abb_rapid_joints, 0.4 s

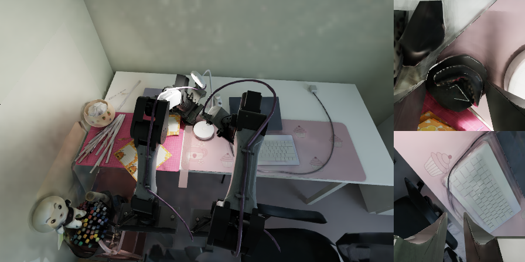R joints -10 65 69 -69 -14 -68, 238 -165 208, 43 17 -89, 81 -50 30, 19. L joints -9 124 90 -29 16 29, 475 33 22, 38 -34 -86, -66 -75 1, 70. Camera -163 -49 856, 55 4 -83, 8 -100 1
T_ROB_R: MoveAbsJ [-9.6,65.3,68.5,-69.0,-13.8,-68.4], vmax, fine, tool0;
T_ROB_R: g_MoveTo 18.9;
T_ROB_L: MoveAbsJ [-9.1,124.4,90.1,-29.4,16.2,29.1], vmax, fine, tool0;
T_ROB_L: g_MoveTo 69.5;

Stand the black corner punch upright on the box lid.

T_ROB_R: g_MoveTo 20.0;
T_ROB_L: MoveAbsJ [-5.0,116.6,93.6,-31.9,18.3,32.0], vmax, fine, tool0;
T_ROB_L: g_MoveTo 29.3;
